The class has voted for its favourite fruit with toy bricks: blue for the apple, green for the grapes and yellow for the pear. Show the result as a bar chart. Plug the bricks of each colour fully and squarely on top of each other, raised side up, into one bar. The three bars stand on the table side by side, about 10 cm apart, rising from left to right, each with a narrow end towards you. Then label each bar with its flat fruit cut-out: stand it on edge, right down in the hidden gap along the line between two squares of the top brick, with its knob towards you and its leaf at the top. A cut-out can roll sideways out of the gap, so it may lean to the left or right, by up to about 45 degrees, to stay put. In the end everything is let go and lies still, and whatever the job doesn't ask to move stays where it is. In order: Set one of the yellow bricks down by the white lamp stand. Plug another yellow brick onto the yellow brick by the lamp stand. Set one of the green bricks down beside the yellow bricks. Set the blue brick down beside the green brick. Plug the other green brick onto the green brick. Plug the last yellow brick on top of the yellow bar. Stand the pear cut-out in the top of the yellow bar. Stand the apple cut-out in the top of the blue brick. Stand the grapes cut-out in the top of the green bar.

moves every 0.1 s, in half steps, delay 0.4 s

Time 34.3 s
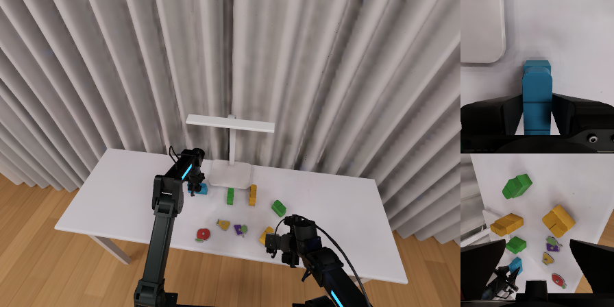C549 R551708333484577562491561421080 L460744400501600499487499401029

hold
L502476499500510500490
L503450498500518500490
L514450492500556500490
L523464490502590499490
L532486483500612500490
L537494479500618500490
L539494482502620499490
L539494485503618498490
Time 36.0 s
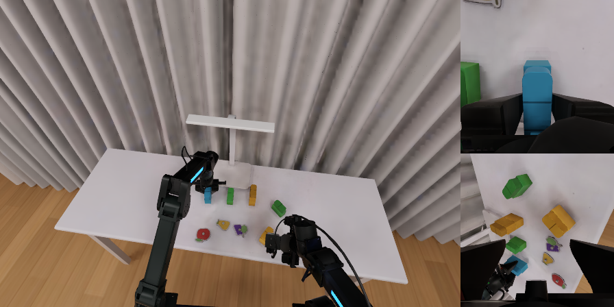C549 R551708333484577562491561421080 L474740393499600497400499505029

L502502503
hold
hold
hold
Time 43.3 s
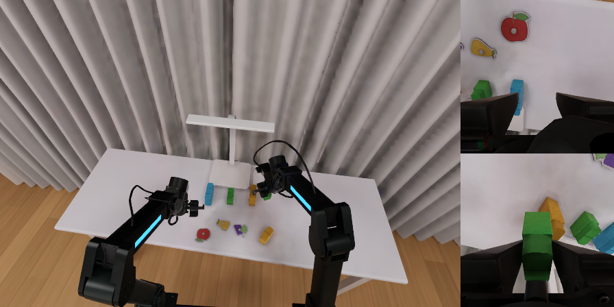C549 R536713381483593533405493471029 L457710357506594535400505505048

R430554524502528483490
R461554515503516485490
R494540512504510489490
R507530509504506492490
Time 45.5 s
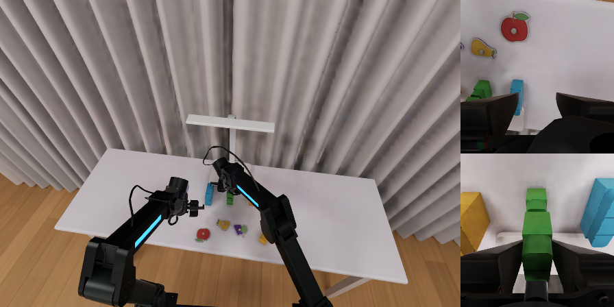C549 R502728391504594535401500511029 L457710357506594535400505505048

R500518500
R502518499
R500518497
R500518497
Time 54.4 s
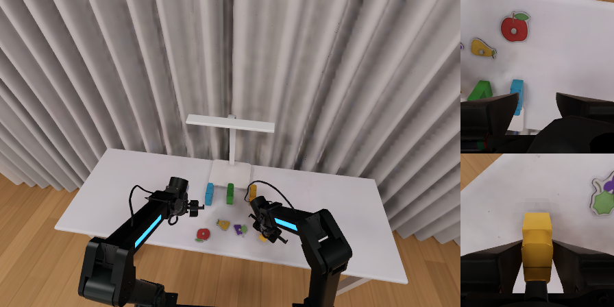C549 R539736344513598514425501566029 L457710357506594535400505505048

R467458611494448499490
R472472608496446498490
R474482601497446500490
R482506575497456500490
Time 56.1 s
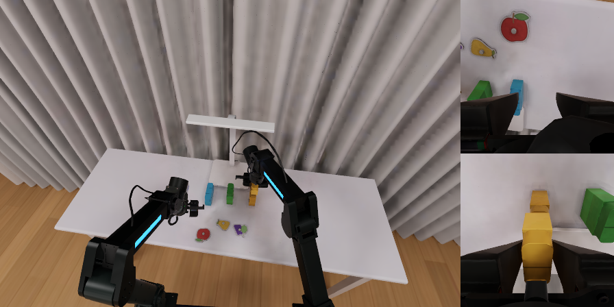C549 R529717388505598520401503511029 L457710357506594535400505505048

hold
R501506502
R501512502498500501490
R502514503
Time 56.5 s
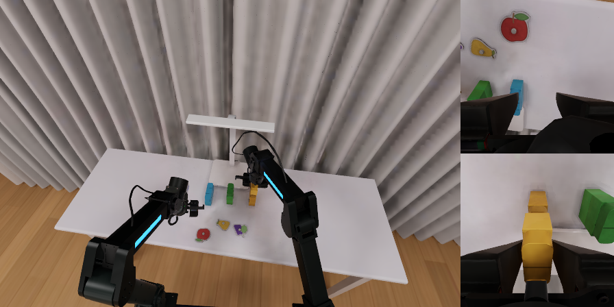C549 R528718388504598520401502511029 L457710357506594535400505505048

R502514503
R502514503
R501514502
R501514502
R501516502
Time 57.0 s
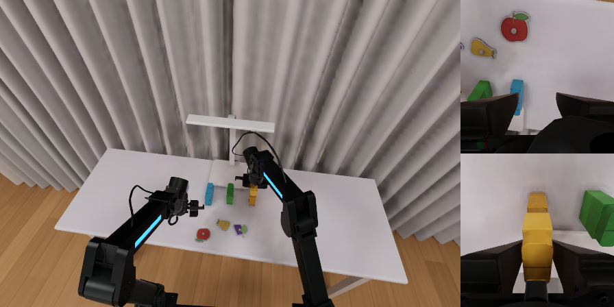C549 R528720388503598519401501511029 L457710357506594535400505505048

R501514502
R501514502
R501514502
R501514502
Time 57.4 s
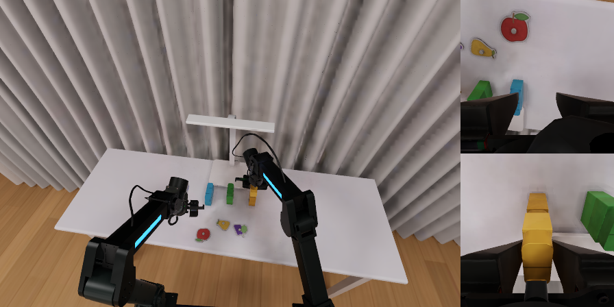C549 R528723389503598519401501511029 L457710357506594535400505505048

R501508502
R501506502
R500500500
hold
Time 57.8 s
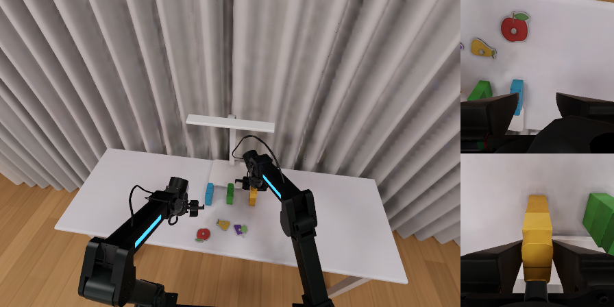C549 R528725389503598519401501511029 L457710357506594535400505505048

hold
hold
R500502500500500500520
R500500500500500500520
R500500500500500500517
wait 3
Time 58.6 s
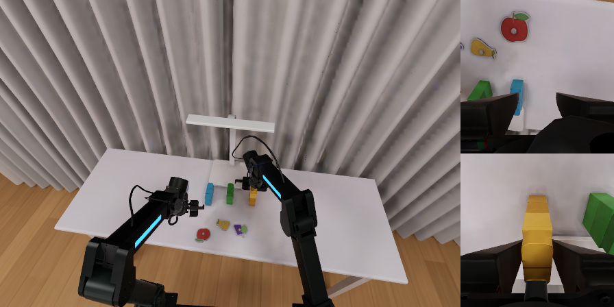C549 R528726389503598519401501511038 L457710357506594535400505505048

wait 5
R500470500 L517522499494522499482
R500438500 L534544499490544500482
R513408480503502500500 L559562498486576495489
R525394458508504501500 L572568498488596491500
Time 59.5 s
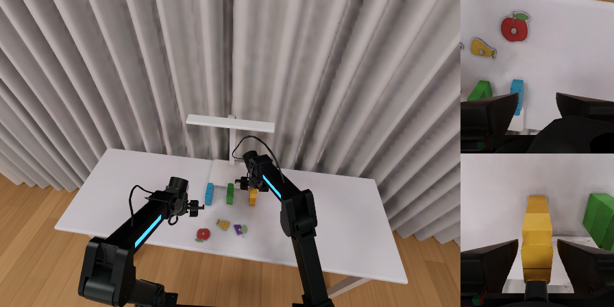C549 R528726389503598519401501511047 L457710357506594535400505505048

R544400433514506502500 L577564501495606486500
R560416421520510503500 L577558501497610482500
R571430415530512502500 L576548504503610478500
R572434417536514505500 L574544501505610474500
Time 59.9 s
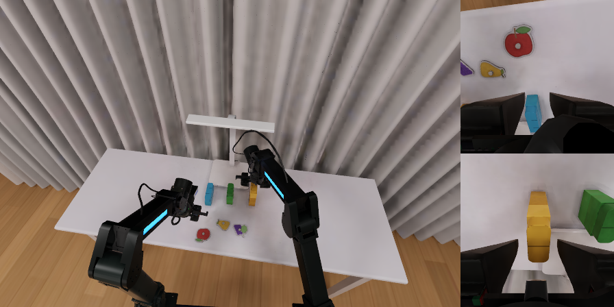C549 R529714386503598520401501511047 L463720356515596523406507534030

R572440419546516507500 L570534499510608467500
R574446420552518508500 L569526497511608461500
R574454425559520510500 L564516498515604458500
R575460430564520511500 L562508498517600454500
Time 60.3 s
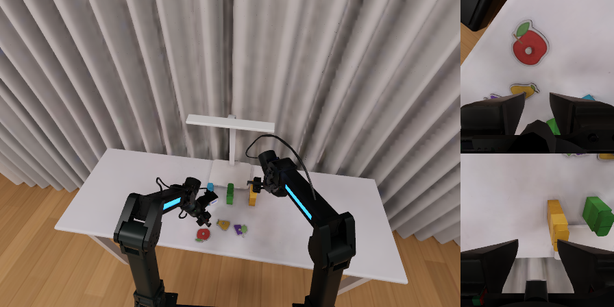C549 R540699369502595531401497516047 L477732357534594504448515584030

R571470438568518513500 L548504496517580459500
R567474443570518512500 L535506493513562465500
R558484450570514512500 L517502489506536478500
R551492455570510512500 L509498488499516488500
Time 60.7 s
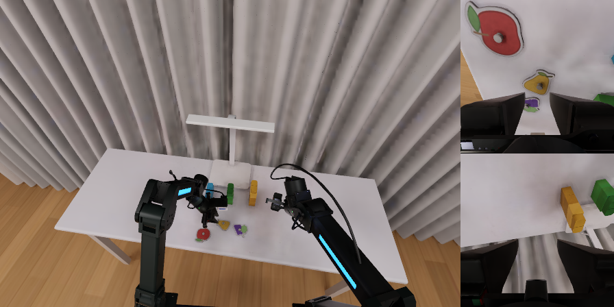C549 R554691351502581559404485524047 L489737360549586485512511599030

R537502469557506509500 L504494489495504494500
R522506483545502506500 L504496489494500495500
R509498495527500502500 L504496489494500495500
R501488502514498499500 L504498489494500495500
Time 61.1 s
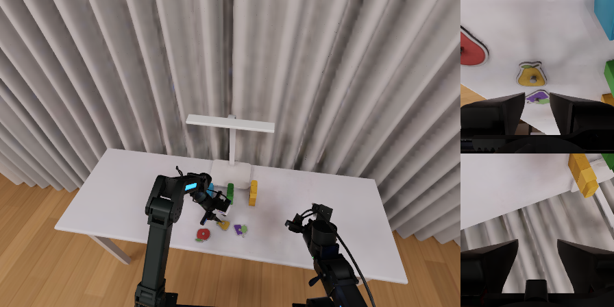C549 R567690338506551586409467526047 L494739360555579474545497589030

R500482503509498498500 L503498490
R500488500506498498500 L501500494
R500488500
R498490501
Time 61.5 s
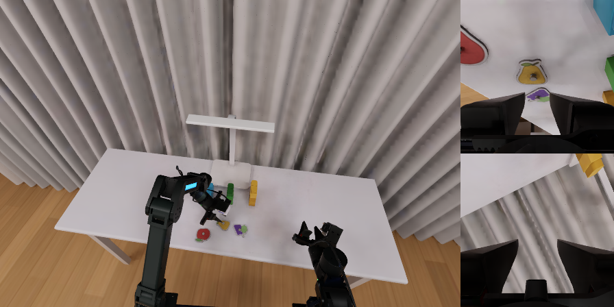C549 R571694335507532595411458520047 L494738360556578473546497589030

R498494501
R500494500
hold
hold
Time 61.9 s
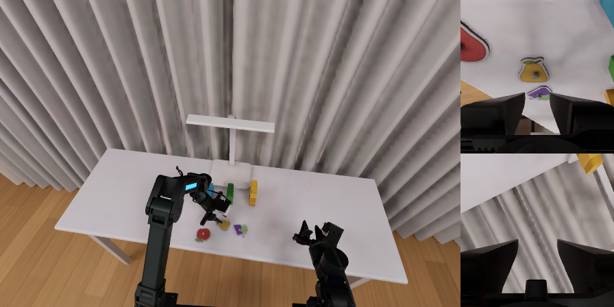C549 R571692335507530595411459519047 L495738359557577472546498589030

hold
hold
L500514500
L499530498500500503500
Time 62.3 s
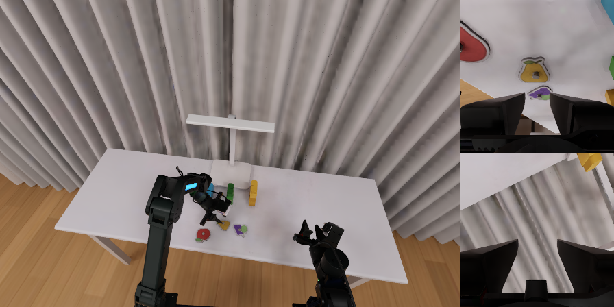C549 R571692335506529596411459518047 L495738359557577472546498589030

L500534500
L500528503
L499522506
L498520504
L498512504
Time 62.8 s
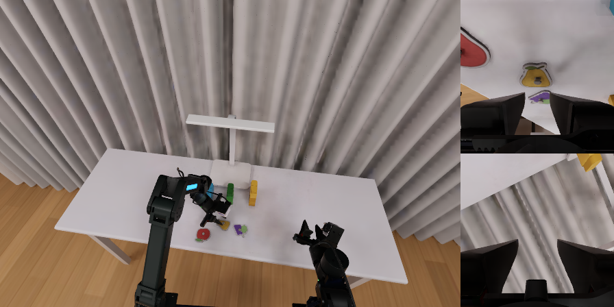C549 R571692335506529596411459518047 L494741358557577471546499589030

L498506504
L498504504
L498504504
L498504504
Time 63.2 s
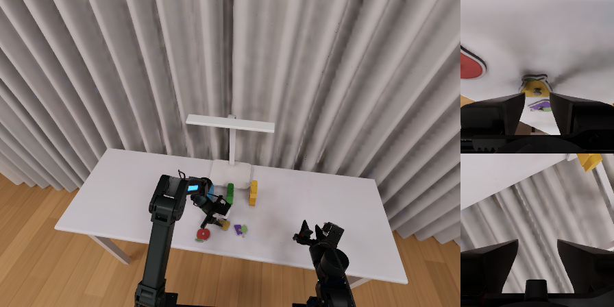C549 R571692335506529596411459518047 L495745358557577471546499589030

L497502502
hold
hold
L498502501500500500470
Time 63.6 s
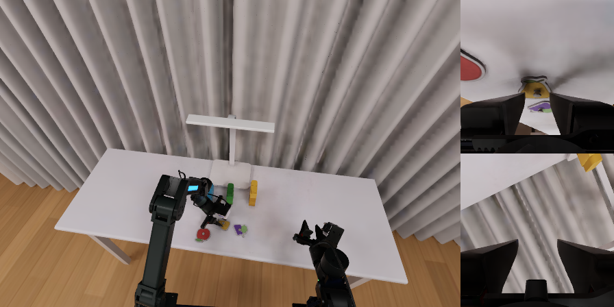C549 R571692335506529596411459518047 L494745358557577471546499589030

L498500501500500500470
L500500500500500500483
L499502498498500501491
L499502498498500501491
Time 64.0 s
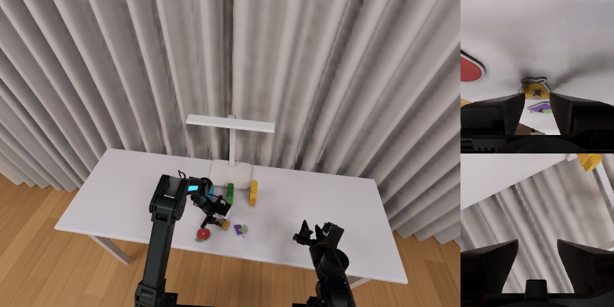C549 R571692335506529596411459518047 L494746358557577472546498589024

L499502498500500500491
L499500498
L500502500
L499502498
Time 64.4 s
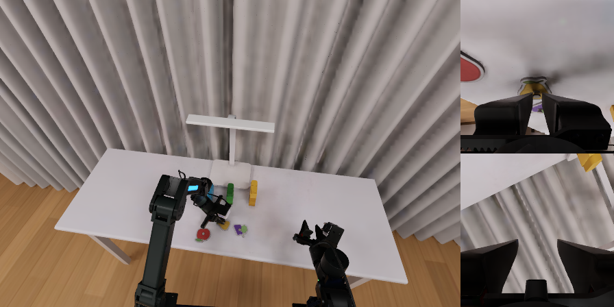C549 R571692335506529596411459518047 L494745358557577472546498589010

hold
L500468500501502502491
L501434502
L519388511523512507491
L535366519544522511491
L551374526565532518491
L553396532572534525491
L556418543580536529491
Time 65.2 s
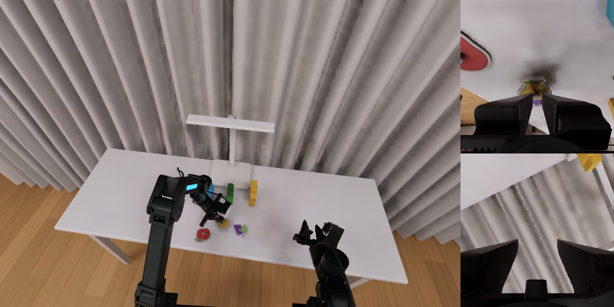C549 R571692335506529596411459518047 L494739359554580473547498588010

L558426549582536530491
L559436553582536530491
L560438555581536533491
L563442562583536535491
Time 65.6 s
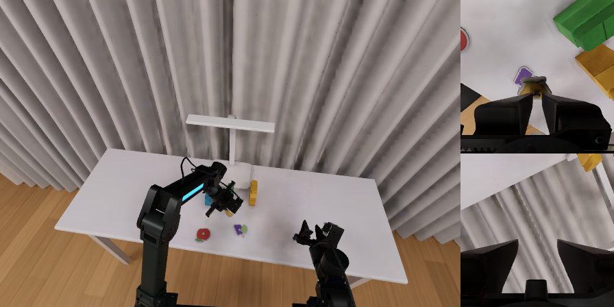C549 R571692335506529596411459518047 L503717363539592499566473570010

L565446564581536539491
L568454569577538547491
L571460572572540553491
L557478564554536550491
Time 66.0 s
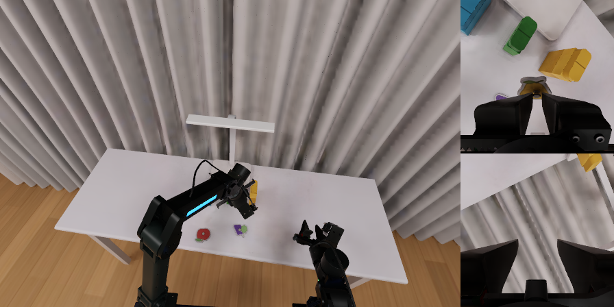C549 R571692335506529596411459518047 L513708370522590538586464535010

L542496554536530543491
L522510531518518527491
L511514514510510510491
L506502508504504499491
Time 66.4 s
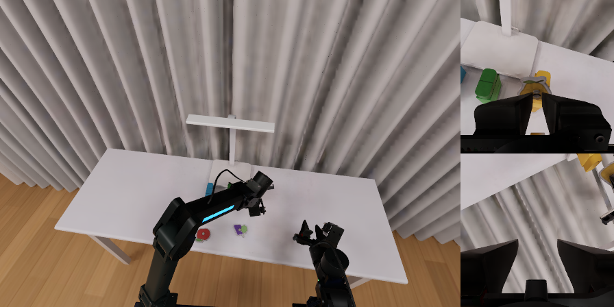C549 R571692335506529596411459518047 L525704381511571570599485500010

L508496507
L508490507
L508490504
L508488504
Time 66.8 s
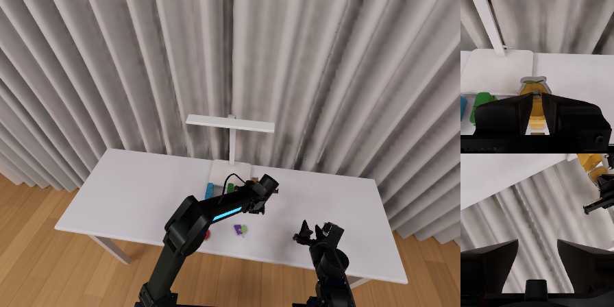C549 R571692335506529596411459518047 L528708385508565576599502488010

L508490504
L508490504
L505492504
L501496502
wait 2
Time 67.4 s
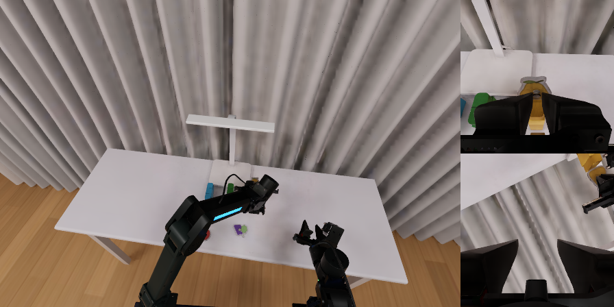C549 R571692335506529596411459518047 L529708385508564576599502488010

hold
hold
L500506500
L500512500
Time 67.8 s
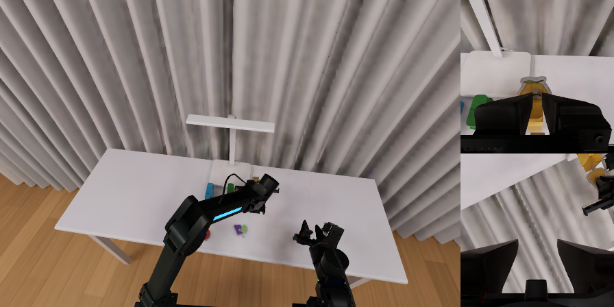C549 R571692335506529596411459518047 L529707386509564576599501487010

L499514498
L499520498
L499520498
L497518500
L499518498
L500520500
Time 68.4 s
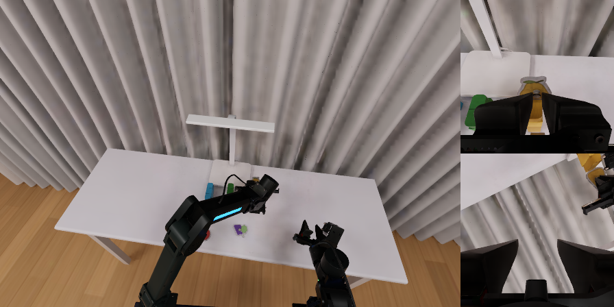C549 R571692335506529596411459518047 L529708386510563577599500487010

L500520500
L499520498
L497520500
L497518500
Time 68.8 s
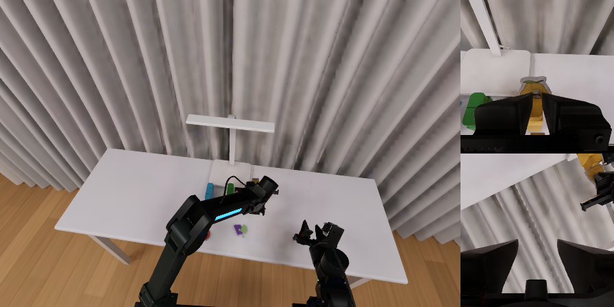C549 R571692335506529596411459518047 L529710386510563577599500487010

L499512498
L499508498
L499508498
L499508498
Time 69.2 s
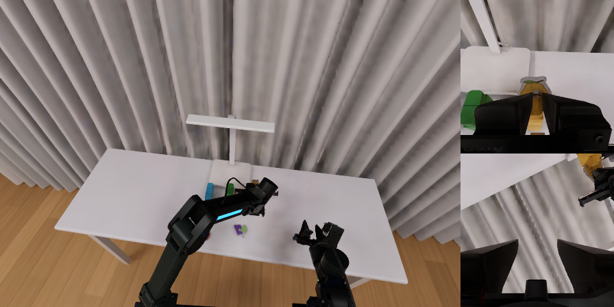C549 R571692335506529596411459518047 L529713386510564577599500487010

L499506498
L497504500
hold
hold
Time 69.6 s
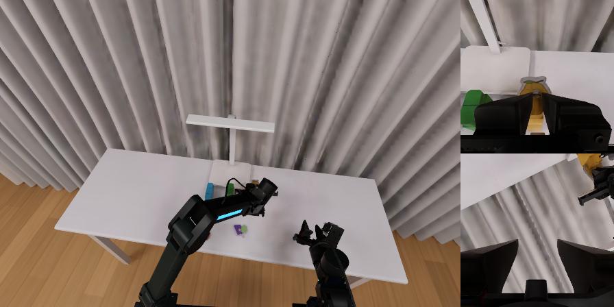C549 R571692335506529596411459518047 L529713386510563577599500487010

hold
hold
L500502500500500500514
L500502500500500500514
L500500500500500500511
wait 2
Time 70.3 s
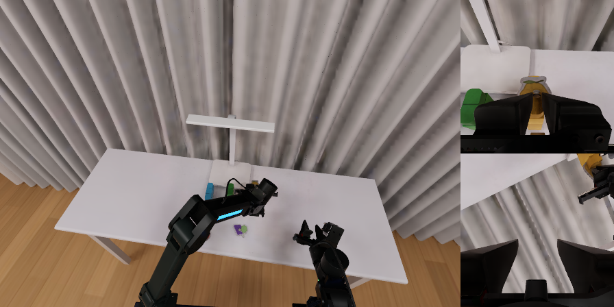C549 R571692335506529596411459518047 L529714386509564576599501487011

hold
hold
hold
hold
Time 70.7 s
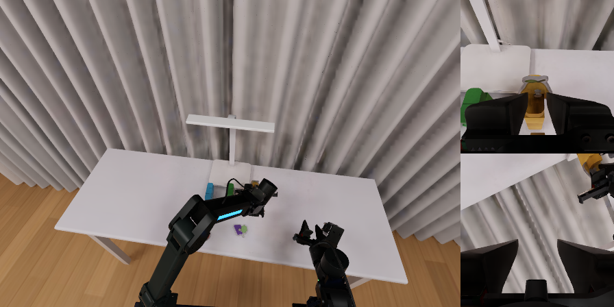C549 R571692335506529596411459518047 L529714386509564576599501487022

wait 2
L493480478498500501508
L486462453496498501508
L441490437475496507500
L402536429456494511500
L370566426447490513500
L367564423449486509500
L375552420460486503500
L378548417467486500500
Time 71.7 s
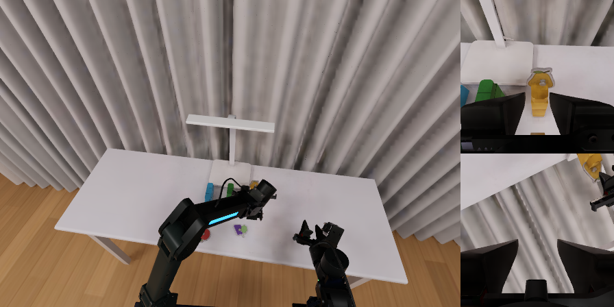C549 R571692335506529596411459518047 L523710378508570571599501487030

L380548416478486497500
L382546416484486495500
L404556428494490495500
L424566440501494494500
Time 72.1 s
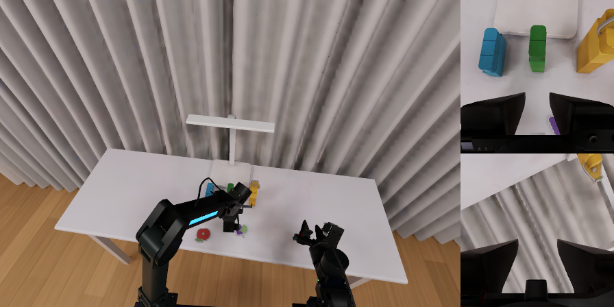C549 R571692335506529596411459518047 L498720364499587549600504495030

L457564465504498495500
L485552487
L501526502
L502510499
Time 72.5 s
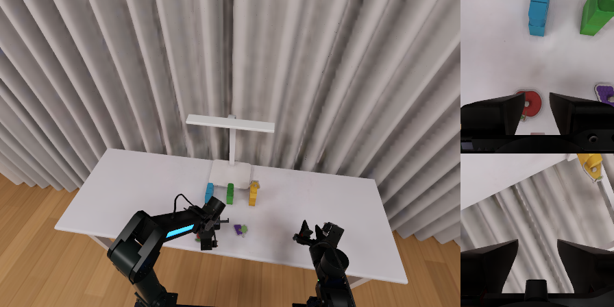C549 R571692335506529596411459518047 L476730349496592540600503504030

hold
hold
L499502496
L499502496
